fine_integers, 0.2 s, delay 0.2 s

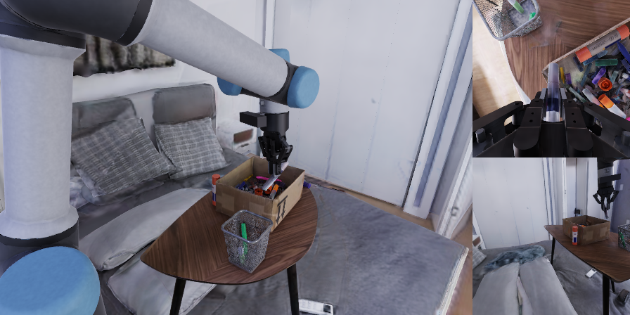R 556 -43 188, -6 -11 -99, 47 88 -12, 15. Camera -88 -359 544, 75 51 -42, 57 -82 1
55646,-4311,18819,-7539,-30116,1825,1463

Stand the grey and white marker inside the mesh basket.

44363,-7147,20382,-11954,-32578,2982,9
